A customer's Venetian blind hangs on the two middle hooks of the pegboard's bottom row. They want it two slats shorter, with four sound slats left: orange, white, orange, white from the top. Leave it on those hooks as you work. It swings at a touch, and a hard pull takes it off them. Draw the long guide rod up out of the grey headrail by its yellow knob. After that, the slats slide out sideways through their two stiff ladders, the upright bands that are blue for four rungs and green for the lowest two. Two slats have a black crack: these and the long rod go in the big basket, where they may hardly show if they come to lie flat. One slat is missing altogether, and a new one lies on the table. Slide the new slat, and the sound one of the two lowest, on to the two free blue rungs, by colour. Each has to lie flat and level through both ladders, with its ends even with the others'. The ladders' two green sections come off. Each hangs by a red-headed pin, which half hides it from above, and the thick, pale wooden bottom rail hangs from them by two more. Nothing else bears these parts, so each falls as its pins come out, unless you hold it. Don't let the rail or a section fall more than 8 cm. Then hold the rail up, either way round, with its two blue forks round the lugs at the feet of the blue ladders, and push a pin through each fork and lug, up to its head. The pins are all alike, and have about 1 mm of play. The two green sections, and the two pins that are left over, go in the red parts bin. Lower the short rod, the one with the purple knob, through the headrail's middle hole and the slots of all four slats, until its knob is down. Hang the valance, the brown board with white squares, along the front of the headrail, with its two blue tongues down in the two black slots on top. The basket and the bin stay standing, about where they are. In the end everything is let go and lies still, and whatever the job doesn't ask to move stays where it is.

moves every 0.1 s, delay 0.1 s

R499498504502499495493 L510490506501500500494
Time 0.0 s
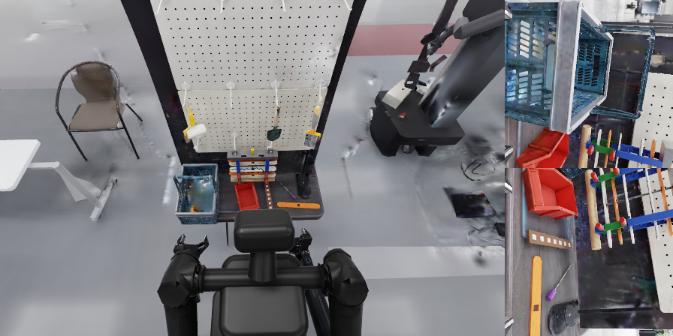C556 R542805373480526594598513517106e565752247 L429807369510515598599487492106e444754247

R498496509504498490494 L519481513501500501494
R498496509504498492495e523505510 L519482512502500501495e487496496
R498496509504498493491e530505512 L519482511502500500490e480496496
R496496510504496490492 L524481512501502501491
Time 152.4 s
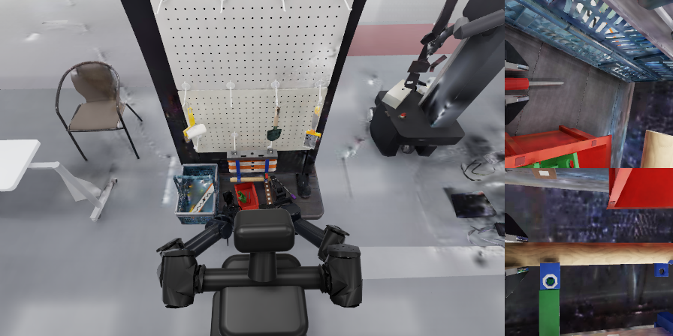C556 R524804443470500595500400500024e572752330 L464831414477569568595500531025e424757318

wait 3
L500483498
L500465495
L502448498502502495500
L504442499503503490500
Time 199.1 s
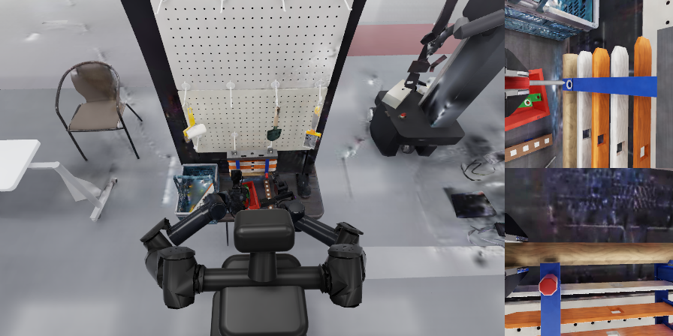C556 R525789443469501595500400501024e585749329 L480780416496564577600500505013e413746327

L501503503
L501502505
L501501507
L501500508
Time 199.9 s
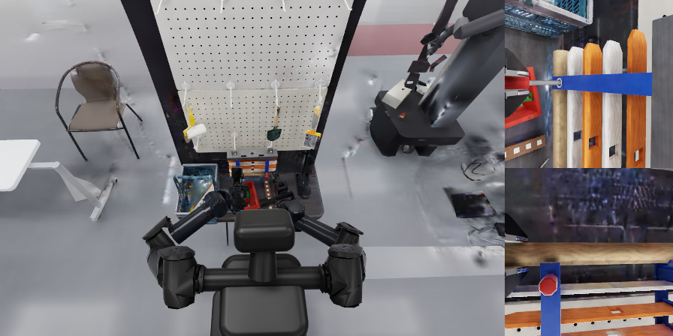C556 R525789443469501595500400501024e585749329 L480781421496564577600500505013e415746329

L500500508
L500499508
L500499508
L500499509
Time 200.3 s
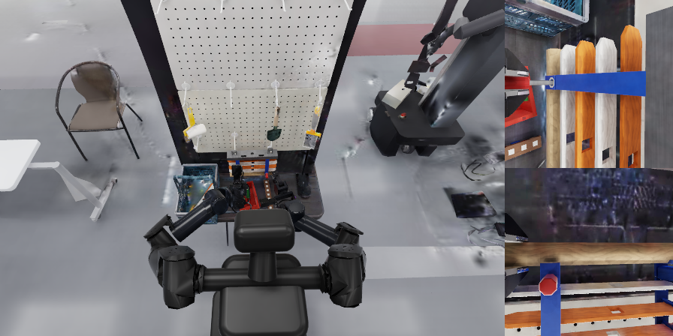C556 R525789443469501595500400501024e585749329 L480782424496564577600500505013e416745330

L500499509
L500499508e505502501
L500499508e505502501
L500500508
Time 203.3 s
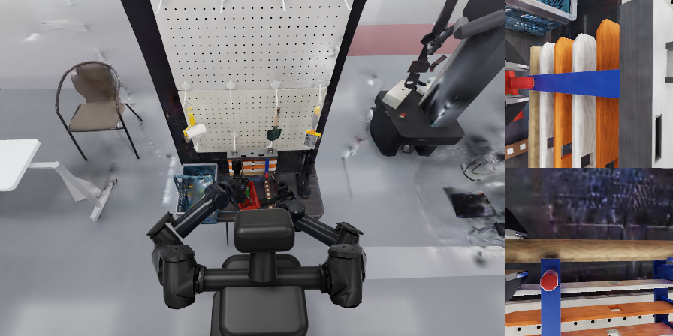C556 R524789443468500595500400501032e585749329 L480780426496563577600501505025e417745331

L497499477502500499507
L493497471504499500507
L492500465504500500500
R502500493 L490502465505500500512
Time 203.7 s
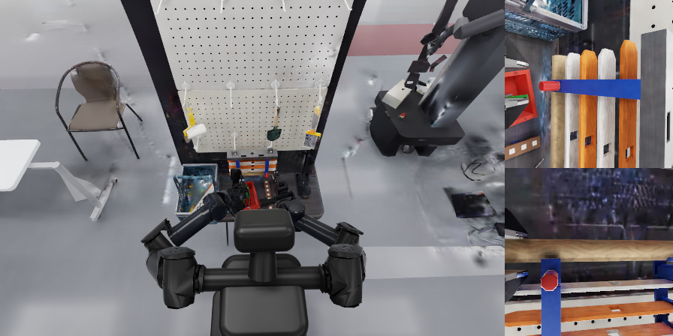C556 R525789443469501595500400501032e586749328 L479778415496559580600500505032e411747323

R504500486 L486503464507500500511
R505502484 L488505467506500500508e482504466
R507502477 L491506474503501501507e488504473
R510500468 L493503481502500500505
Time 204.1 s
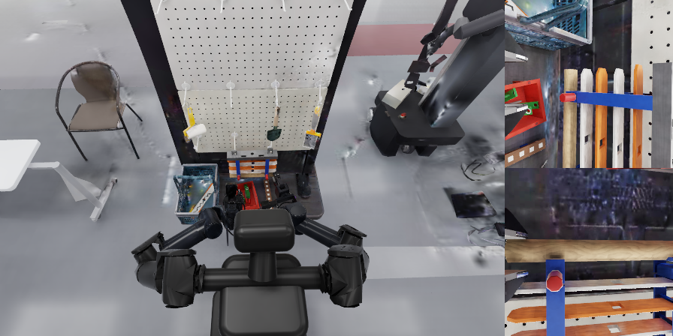C556 R526789437469500595500400500032e590749325 L475779403496552585600500505044e405748313

R509502470 L494501488503500500500
R511505473494503504500 L497501494
R515506472489505506500 L500502497
R517507479486507508500
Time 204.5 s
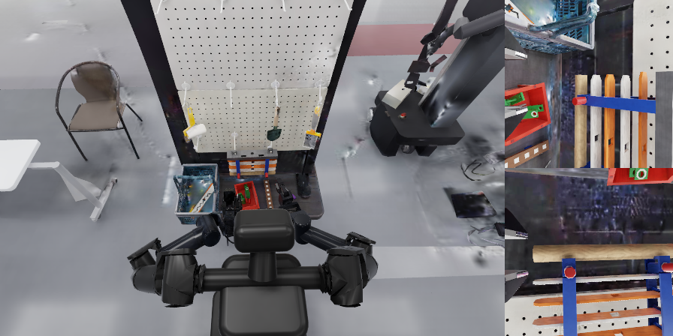C556 R532790426472507596504400508032e596749318 L473779400495550587600501505047e403748308

R515508488485508509500
R512506495485508509500
R513507497485508509500
R513506499486508509500
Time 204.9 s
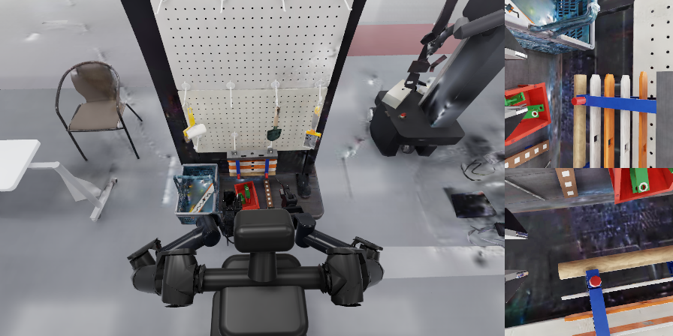C556 R537794422481526595518406530032e600749313 L473779400495550587600501505047e403748308

R513506499486508509500
R513506500485508509500
R512506501485508508500
R511505502486508508500
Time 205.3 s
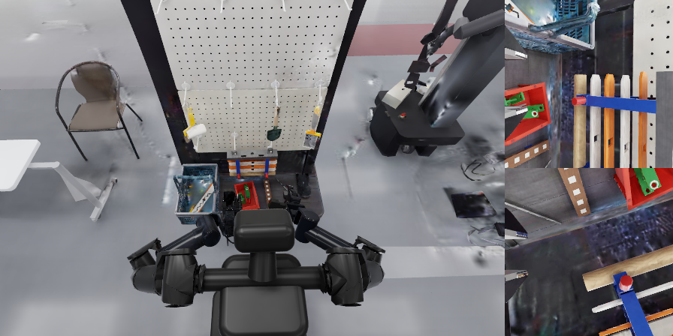C556 R543799422488546588533418547032e600749313 L473779400496550587600501505047e403748308

R510505502486507509500
R512504503486508509500
R512503504486508509500e492503505
R511503504486508509496
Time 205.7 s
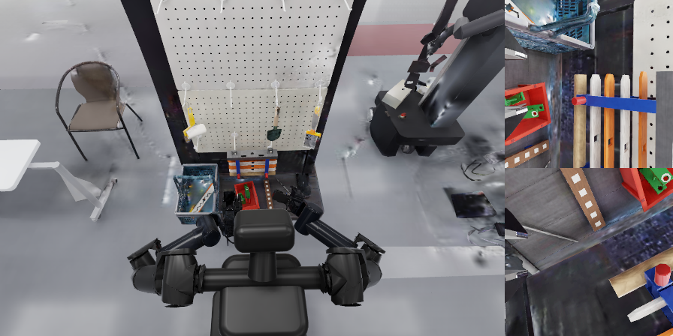C556 R547802422490563577548435559032e598749315 L473779400496550587600500505047e403748308

R513506503485509509500
R513507503485509509500 Le503503496
R512505505486509508500 Le503504496
R512506504486508508500
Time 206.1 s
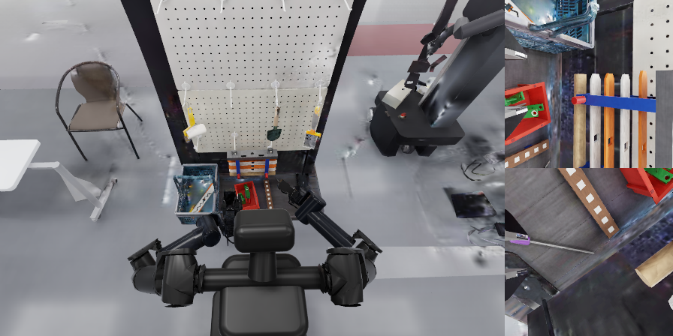C556 R552806422490578562562456565029e595749320 L473779400496550587600500505047e403749308

R511507504486508509500
R513508505485509508500
R512509505485509508500
R511509506486508508500
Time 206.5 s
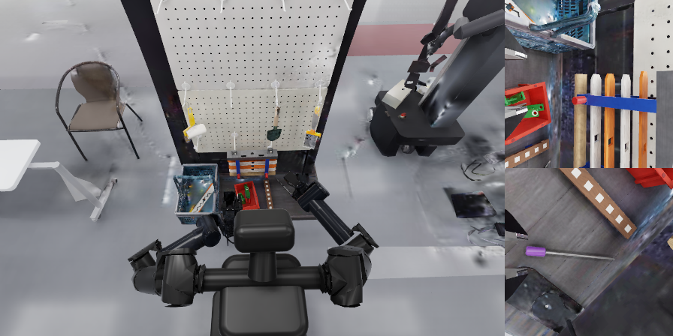C556 R556810422486589544573479565029e591747327 L473779400496550587600500505047e403749307

R512512505485508509500
R508516507489507506500
R505516509493505503500
R499515506495502503500
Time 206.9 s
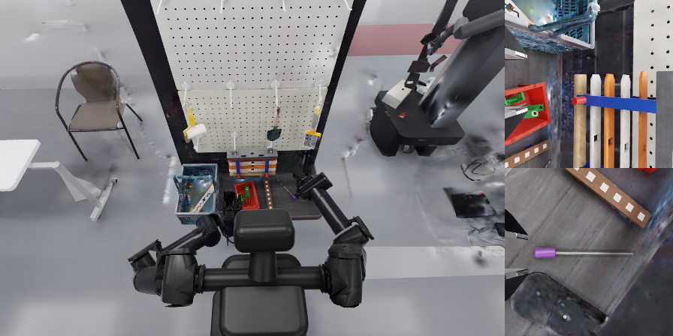C556 R559817424482593531580496560029e587744334 L473779400496550587600500505047e403749307

R501512505497502502500
R500508503
R498506502
R498506504
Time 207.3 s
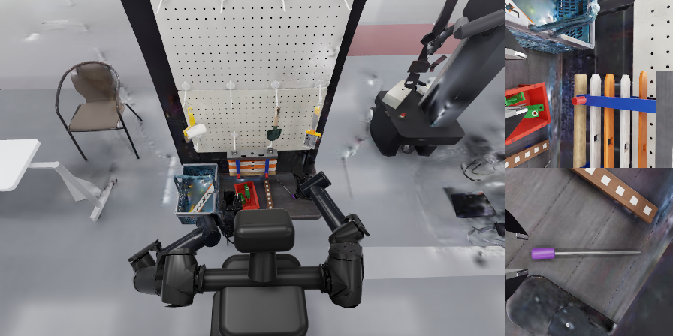C556 R559820425480594528581499559029e584743337 L473779400496550587600500505047e403749307

R498506504
R499506503
R499506503
R499506503
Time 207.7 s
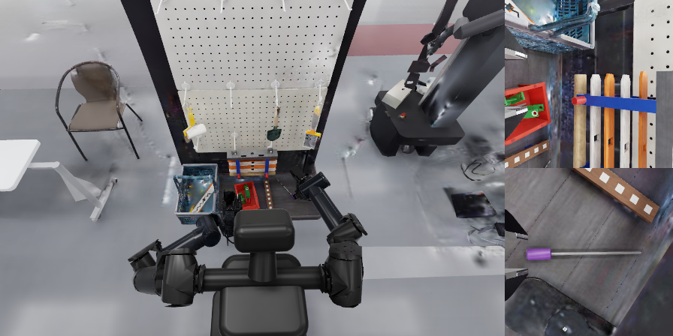C556 R558823425480594528581500558029e583743338 L473779400496550587600500505047e403749307

R499503503
R500500502
R500499502
hold
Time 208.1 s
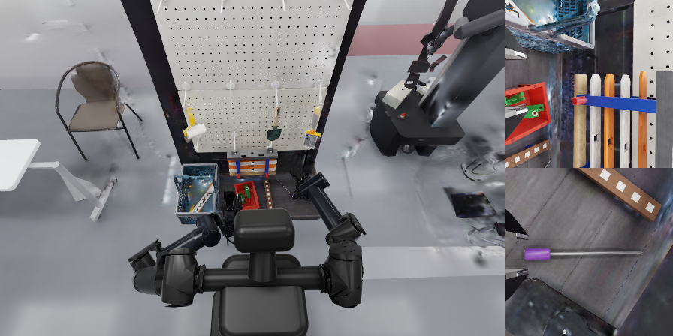C556 R558824426480594528581499559029e581743338 L473779400496550587600500505047e403749307

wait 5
R498508503
R497514505499500501500
R496516504
R499512504500500500500
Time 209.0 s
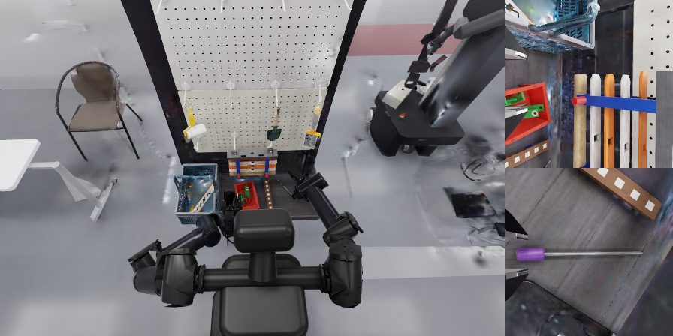C556 R557828428479594528581500559029e579742340 L473779400496550587600500505047e403749307

R499508502
R499507501
R498506502
R498507502
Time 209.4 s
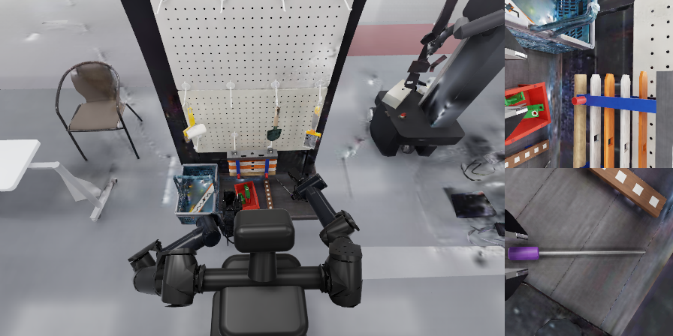C556 R556831429479594528581500559029e575742342 L473779400496550587600500505047e403749307

R499507502499499500500
R499507502
R500505502
R500503500500500500470
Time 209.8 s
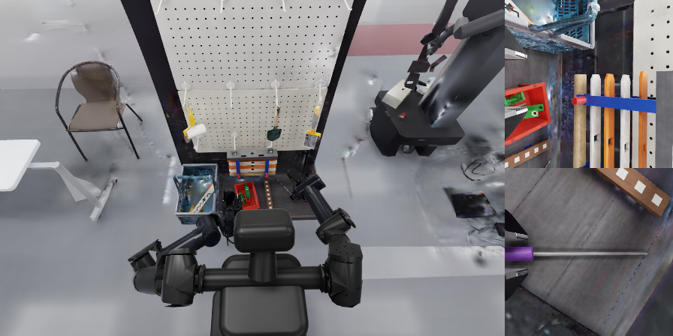C556 R556834430479594527580500560029e573740344 L473779400496550587600500505047e403749307

R500501500500500500470
R500500500500500500481
R500500499500500500486
R500500499500500500486
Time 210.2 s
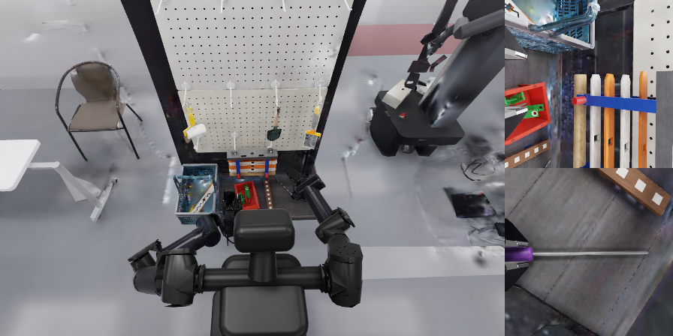C556 R555834430479594528580500560015e572740344 L473779400496550587600500505047e403749307

R500501499500500500486
R502502499
R501501499
hold
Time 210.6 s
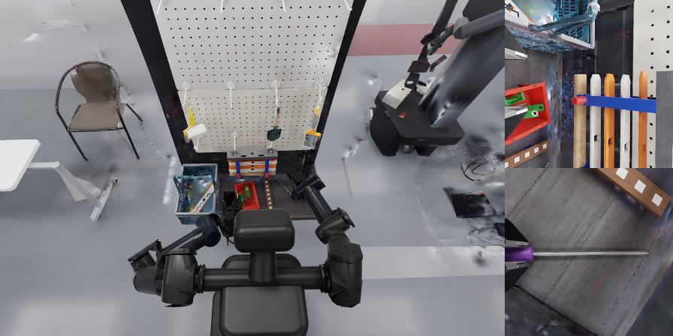C556 R555834430479594528580500560015e572740344 L473779400496550587600500505047e403749307

hold
hold
hold
R500484492
R499468485500502500490
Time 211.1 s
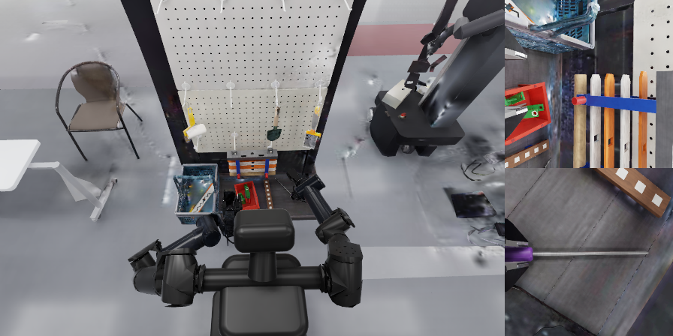C556 R556832428480594527580500559015e575742342 L473779400496550587600500505047e403749307

R495469479502503500490
R490477473503504500490
R490483467502504500490
R493488478502503501490
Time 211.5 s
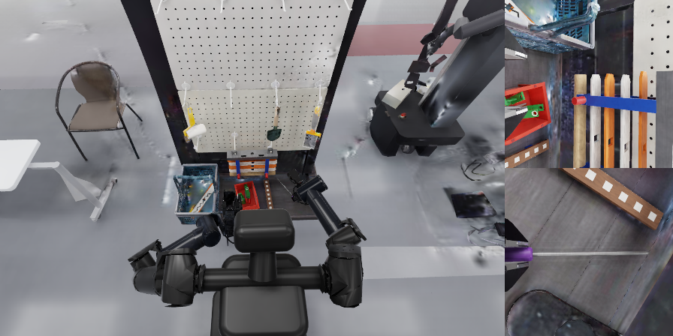C556 R555822418483594530584497554015e583748331 L473779400496550587600500505047e403749307

R492482471503504501490
R491474457503506499490
R485465454506500497490
R483459460508494494490
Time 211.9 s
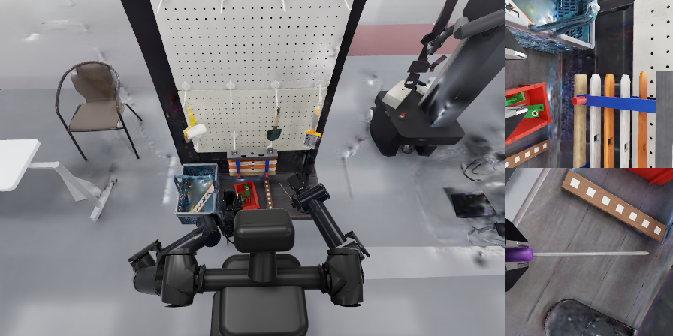C556 R552812404487592536586492550015e587753320 L473779400496550587600500505047e403749307

R485458471509488492490
R492453477509485488490e554462518
R490448482510481486490e547458526
R491448485511479485490e540455529
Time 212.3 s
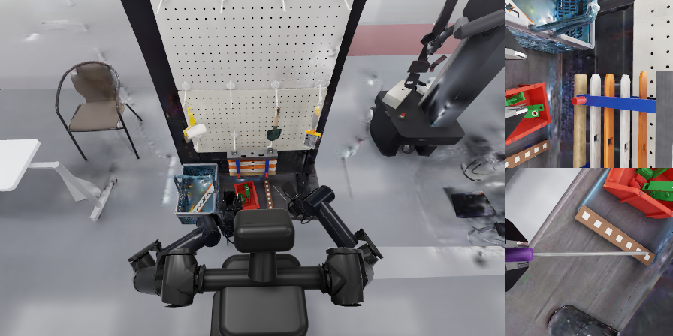C556 R547800395490590542576479561015e598747320 L473779400496550587600500505047e403749307

R492453491511480486490e529457530
R492461496509483488490
R490465499508484489490
R490465501508484489490
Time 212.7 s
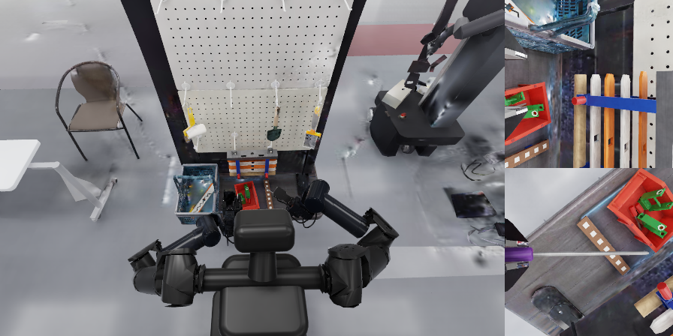C556 R544784391494585552553459574015e607731331 L473779400496550587600500505047e403749307

R491466502508484488490
R492466503508484488490e501453532
R492467505508485487490
R492466507508485487490
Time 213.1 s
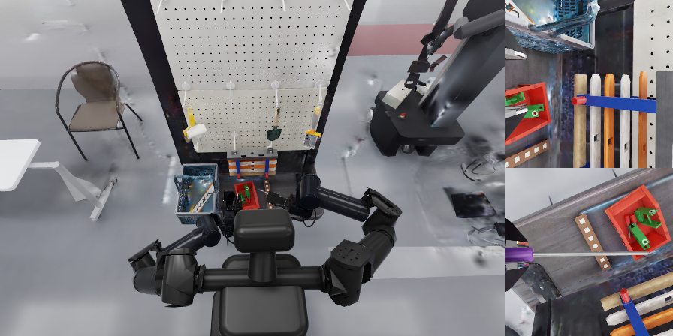C556 R541771391496580559529444578015e607715343 L473779400496550587600500505047e403749307

R490467508507485487490e490449526
R491467508507485487490
R491467510508485487490
R491468510508485487490
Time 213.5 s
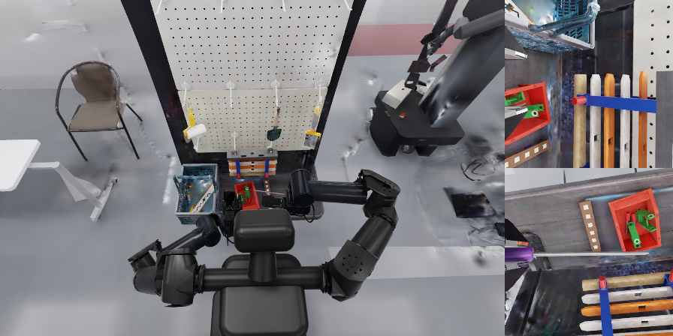C556 R537759394497576565502435576015e603696351 L473779400496550587600500505047e403749307

R491468510508485487490
R491468511508485487490
R492468510508486486490e483447503
R492469509508486486490e481443499
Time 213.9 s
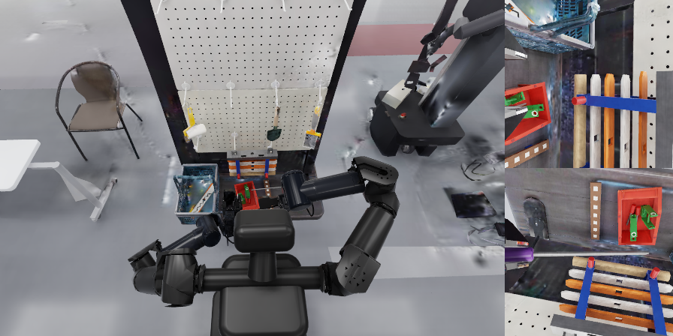C556 R533748397496569572475430567015e597678354 L473779400496550587600500505047e403749307

R491468512508486486490
R492469511507486486490
R491470512508486486490
R491471514508486485490e472441479
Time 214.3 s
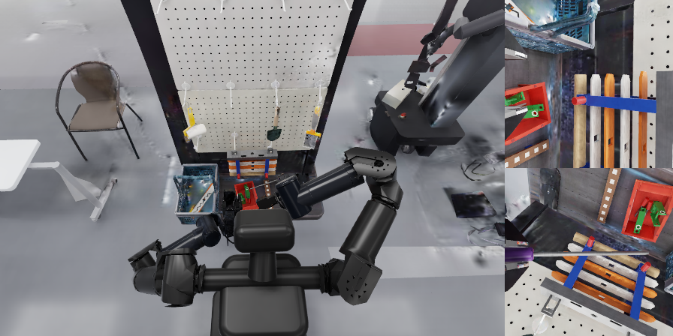C556 R529736402492563578450430552015e588656351 L473779400496550587600500505047e403749307

R490472515507487485490e469445476
R491470518508488485490
R490471520508489485490
R489473521508489485490
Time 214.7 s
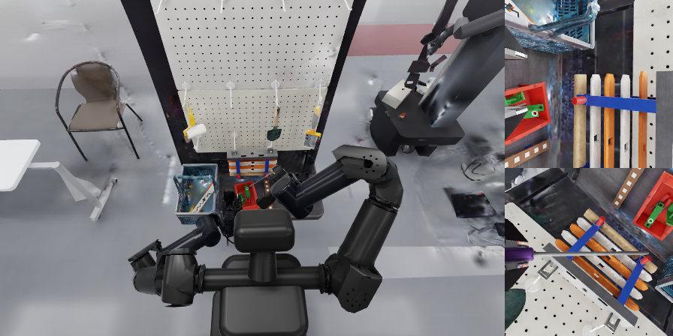C556 R523726408489557581429438534015e577638343 L473779400496550587600500505047e403749307

R487473523508489485490
R487475524508489485490
R485475527508489485490e481489490
R484476528508490484490e485494495
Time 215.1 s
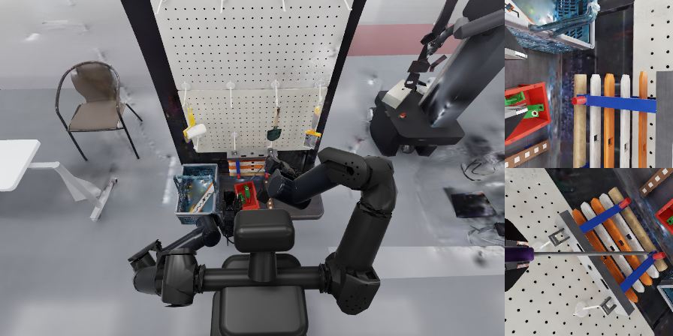C556 R515716417486550585413453513015e566630336 L473779400496550587600500505047e403749307

R484478528508490485490
R482478528508490485490
R483476529508490485490
R482476529508490484490e492502502
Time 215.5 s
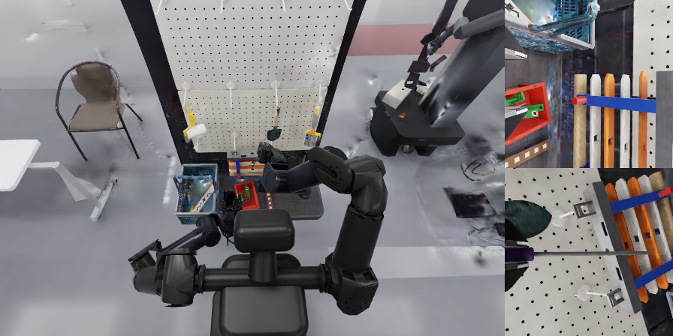C556 R507709427482545587404472494015e560628334 L473779400496550587600500505047e403749307

R483476529508490484490e499505506
R483479529507490487490
R488489521506493490490
R493498512504497494490e503508511
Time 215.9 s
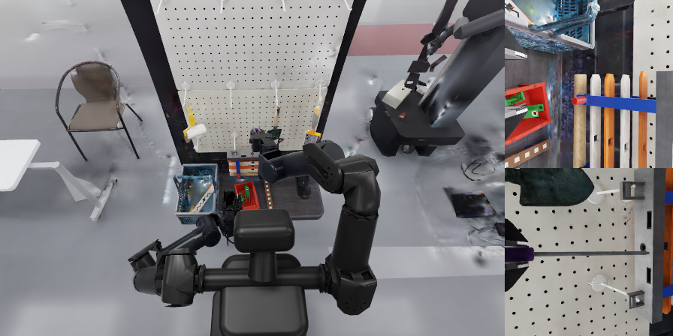C556 R500700438477539589403492479015e557629336 L473779400496550587600500505047e403749307

R496506506501498496490e509510513
R496504506501498498490
R496503506501498497490
R495502506501498497490e508509510
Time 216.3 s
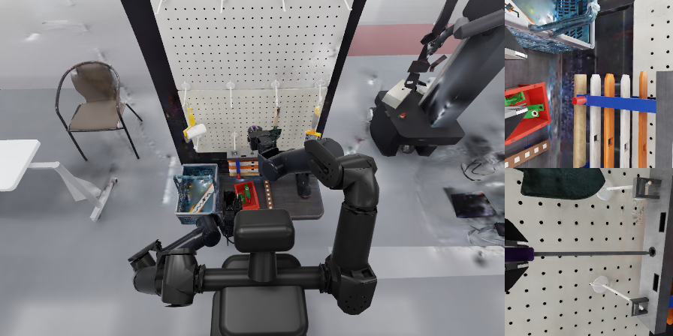C556 R499702440477538589403497476015e558632339 L473779400496550587600500505047e403749307

R496502505501498497490e513511512
R499502504
R498501501
hold
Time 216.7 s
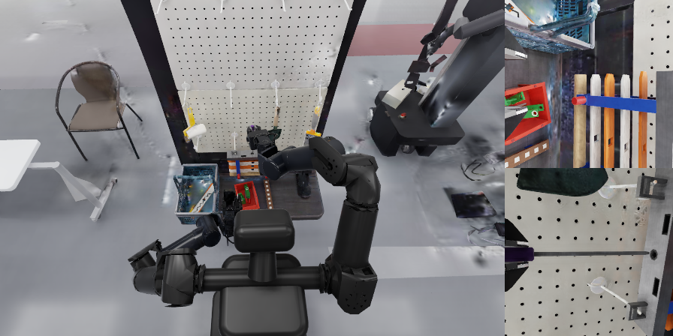C556 R498703441476538589403500474015e560634342 L473779400496550587600500505047e403749307

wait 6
R500503500500500500507
R500506500
R500508500e513511511
R500509499e517514513
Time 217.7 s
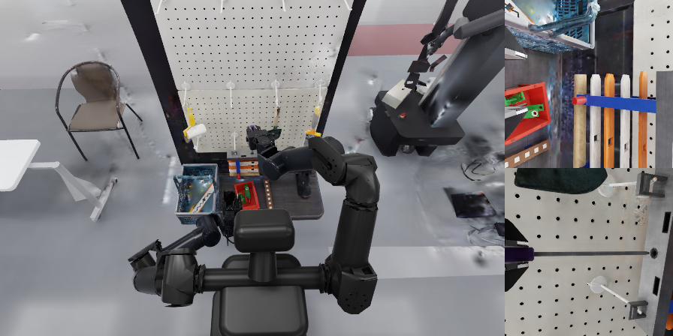C556 R497704441477537590403501474015e561636343 L473779400496550587600500505047e403749307

R501510500
R499506499
R500505500e512512509
R501506500e516515511
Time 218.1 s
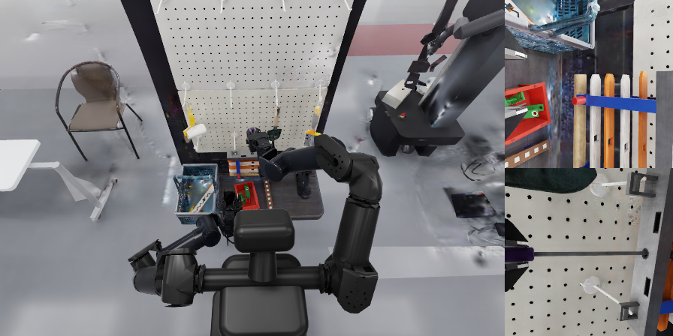C556 R497706441476537590403501474015e565640346 L473779400496550587600500505047e403749307

R501510500
R500510500
R500508500
R500508500e511514509
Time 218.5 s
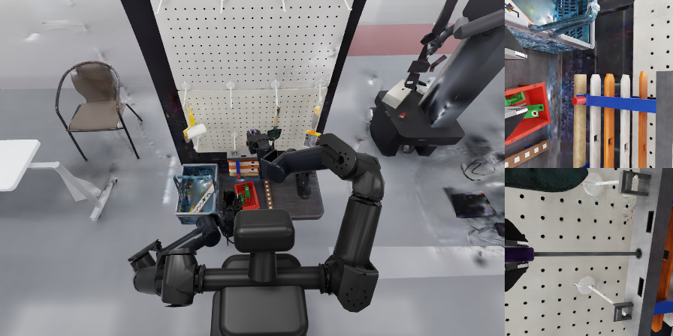C556 R497710441476538589403500474015e569644350 L473779400496550587600500505047e403749307

R501508500e513517510
R501509500
R500509500
R500508500
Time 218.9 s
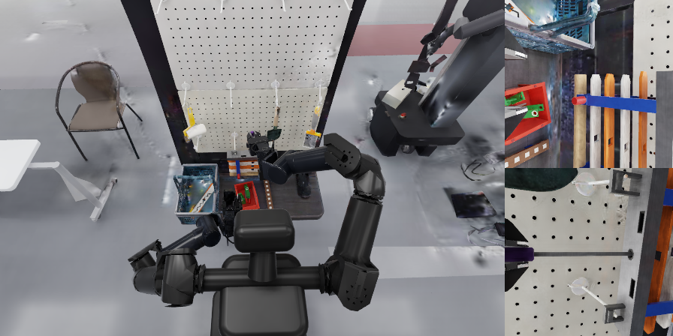C556 R497713441476538589403500474015e572648352 L473779400496550587600500505047e403749307

R500508500e507513507
R500508500e509515507
R501509500
R500508500
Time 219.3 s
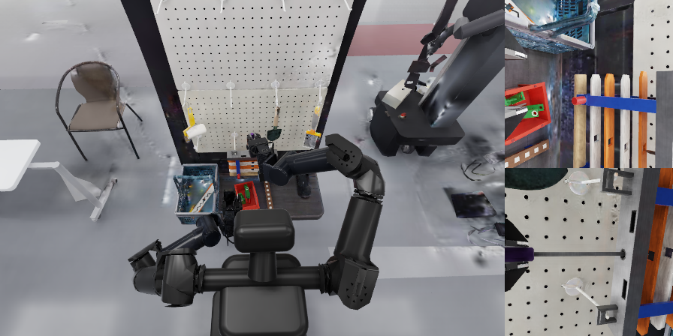C556 R497716441476538589403500474015e574652354 L473779400496550587600500505047e403749307

R500507500
R501508500e505512505
R500508500e506514506
R501509501
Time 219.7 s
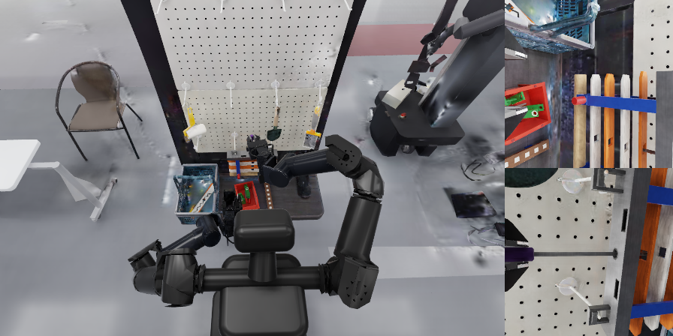C556 R497719441476538589403501474015e574655355 L473779400496550587600500505047e403749307

R500508500
R501508500
R501508500
R500509500e504512505
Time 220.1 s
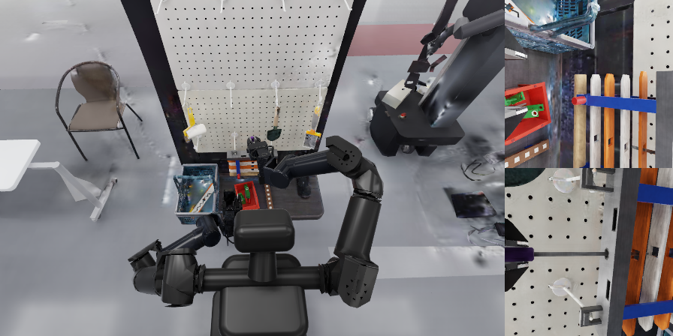C556 R497722441476538589403500474015e575658357 L473779400496550587600500505047e403749307

R500508500e505513505
R501508500
R500507500
R500507500
